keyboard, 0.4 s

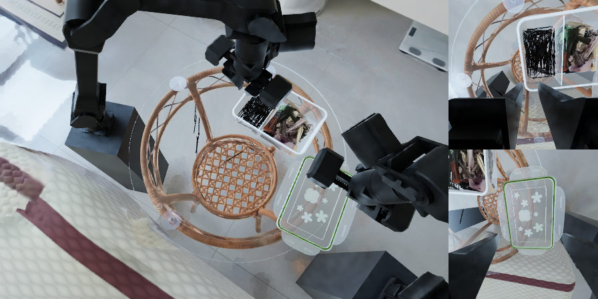R 228 591 119, -11 99 12, 85 16 -50, 86. L 46 598 355, -1 100 1, 75 1 -66, 20. Camera 721, 0 94 33, 100 0 0

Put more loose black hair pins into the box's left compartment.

L> a31 f30 s5 k1 q13 x1
